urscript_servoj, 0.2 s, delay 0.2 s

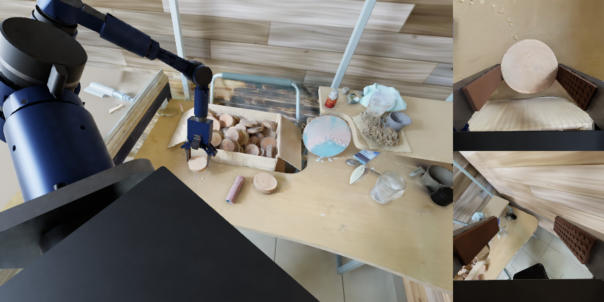R joints 85 -60 -144 85 122 47, 325 -510 480, 77 -1 -64, -35 -84 -40, 75. L joints 32 19 -89 66 -65 -41, 310 455 49, -31 -14 -94, -41 91 0, 72. Torso joints 149. Base. Head 42 50. Camera 8 42 720, 48 43 -77, 67 -75 0
servoj([1.4806, -1.0538, -2.5185, 1.4829, 2.1367, 0.8189]) # right
rq_move(0) # right
servoj([0.5519, 0.3359, -1.5554, 1.1562, -1.1426, -0.7167]) # left
rq_move(10) # left
set_torso([0.149])
set_base([0.000, 0.000, 0.0000])
set_head([0.7308, 0.8711])

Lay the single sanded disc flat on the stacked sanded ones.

servoj([0.4769, 0.4578, -1.4977, 1.1657, -1.1816, -0.8225]) # left
rq_move(62) # left
set_base([0.000, 0.000, 0.0018])
